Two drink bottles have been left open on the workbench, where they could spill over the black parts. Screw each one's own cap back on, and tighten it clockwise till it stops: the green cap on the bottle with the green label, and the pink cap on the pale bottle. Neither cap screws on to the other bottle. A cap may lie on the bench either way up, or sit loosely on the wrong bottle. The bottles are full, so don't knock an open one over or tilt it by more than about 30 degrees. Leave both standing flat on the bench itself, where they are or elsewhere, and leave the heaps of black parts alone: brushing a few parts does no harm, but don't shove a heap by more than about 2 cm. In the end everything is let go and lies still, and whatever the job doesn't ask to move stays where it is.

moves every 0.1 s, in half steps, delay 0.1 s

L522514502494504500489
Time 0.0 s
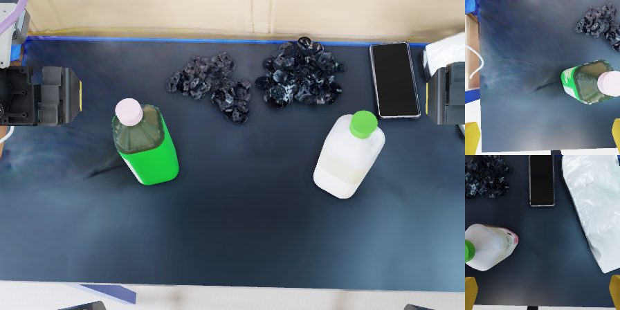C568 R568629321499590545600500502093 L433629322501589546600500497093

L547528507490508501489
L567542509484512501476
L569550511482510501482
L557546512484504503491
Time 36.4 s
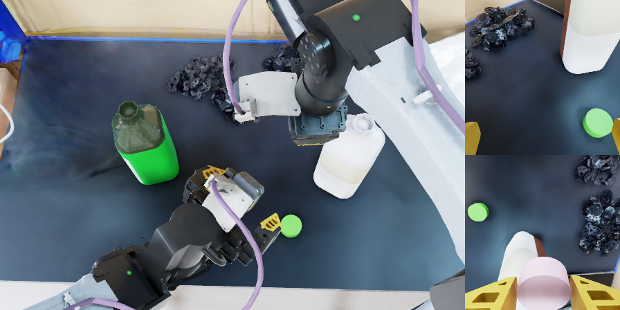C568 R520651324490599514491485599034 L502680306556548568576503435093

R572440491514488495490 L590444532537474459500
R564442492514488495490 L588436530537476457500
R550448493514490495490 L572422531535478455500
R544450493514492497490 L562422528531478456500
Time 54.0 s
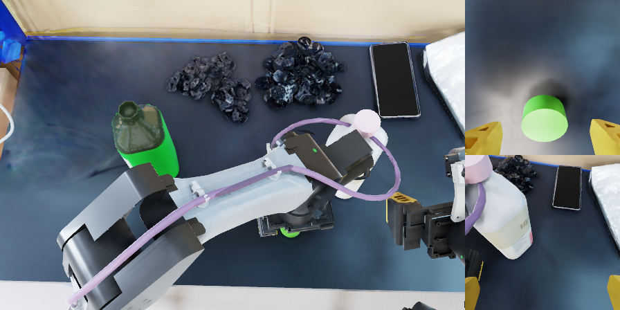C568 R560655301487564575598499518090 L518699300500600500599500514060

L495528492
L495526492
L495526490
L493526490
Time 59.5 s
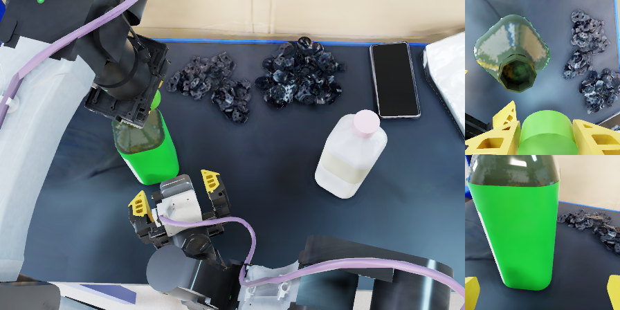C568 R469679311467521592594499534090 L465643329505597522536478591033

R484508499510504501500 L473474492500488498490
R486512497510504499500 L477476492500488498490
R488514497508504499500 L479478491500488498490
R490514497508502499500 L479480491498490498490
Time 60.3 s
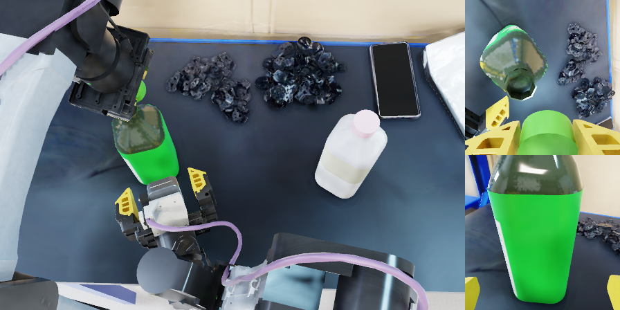C568 R464679312467516593594500534090 L462640330504597524531476592033

R504514496502502496500 L491490489
R506516496502502496500 L491490489
R506514496 L493492490
R504510496 L497494492
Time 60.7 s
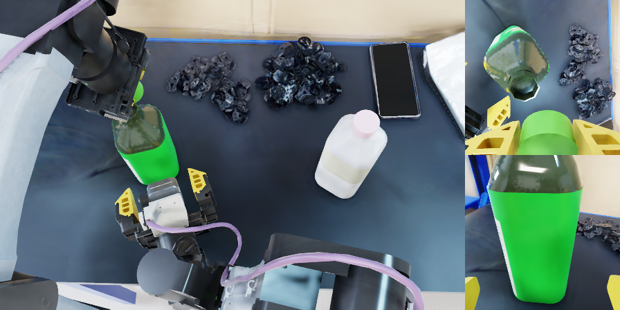C568 R464679312467515593594500533090 L461640329504597523530477593033

R504506498 L500496494
R504504498 L500496498
R504504500 L500496500
R504506498
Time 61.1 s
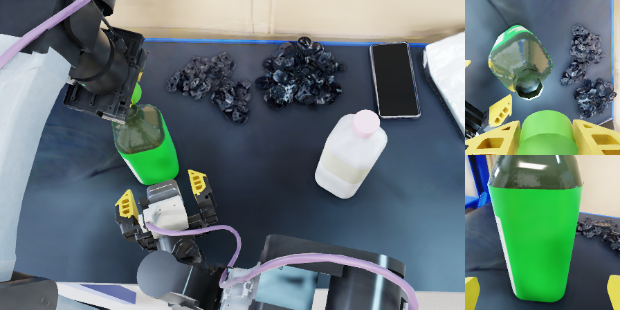C568 R464680312468515593594500533090 L460640328504597522529478593033

R504506498
R504506500
R504506500
R504506500
R504506500
R502504500
hold
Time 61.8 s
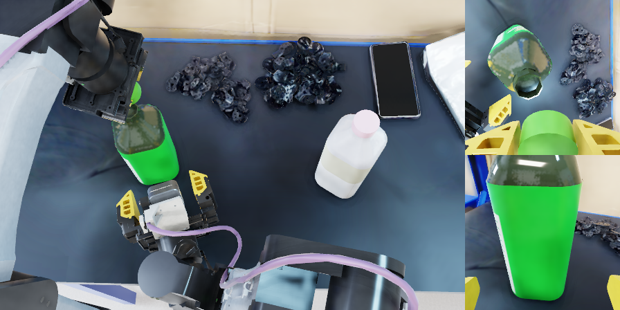C568 R465680311468515593594499533090 L460639328504597522529478593033

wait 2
R489504517 L496512498496514504490
R480508535500502498500 L492524499490528507490
R470510556 L490532497487538509490
R461500567 L492540497483542511490
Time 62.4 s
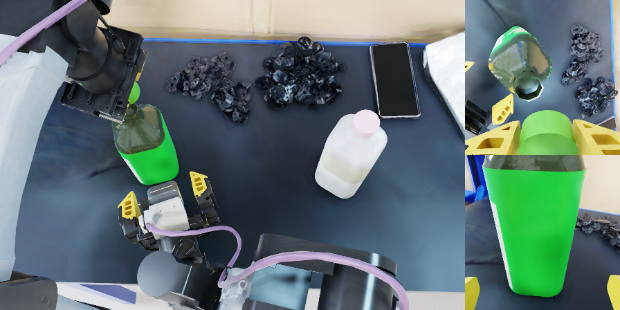C568 R464683314469516594595496532090 L459640329504597522535478591033

R460492563 L496544494481540511490
R467490540500496504500 L497540492483532509490
R468490532500494504500 L495538490482530507490
R472492532500494504500 L495536488482528507490
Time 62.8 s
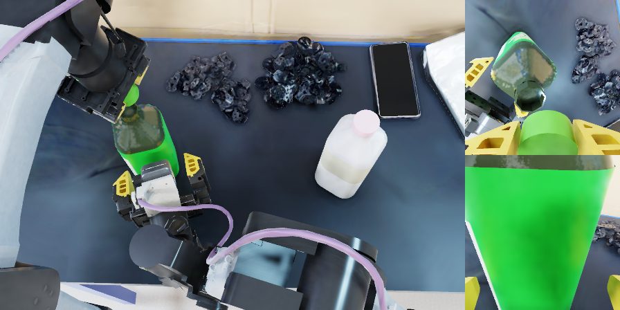C568 R461684321471516594595497530090 L459642329504598518548482586033

R474494536 L495540490480528507490
R476492536 L497540490482526507490
R476490530 L495538488482524507490
R478488524500496504500 L495538488482528507490
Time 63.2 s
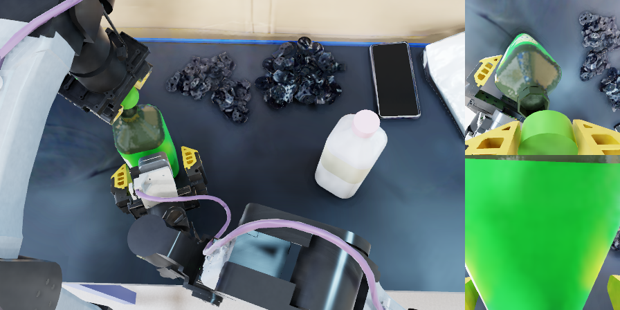C568 R460685324471516594595497530090 L459644329503599515557486581033

R481488517 L495540490480532507490
R483488513 L495544490478536508490
R485490513 L495540488480530507490
R485490513 L497532488482520505490
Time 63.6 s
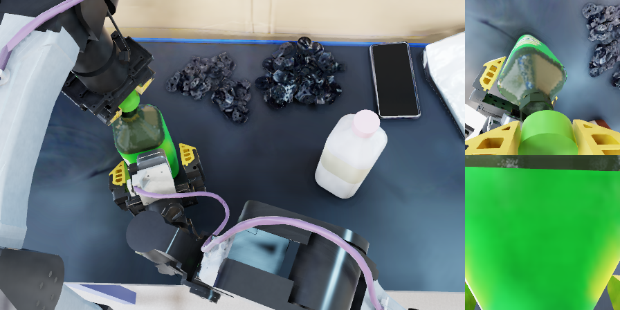C568 R459685325471516594595497530090 L458647329502599511567490574033

R485490513 L497526486486514505490
R489492511 L497524488486508503490
R494498506 L497524488488508503490
L497524488488506503490
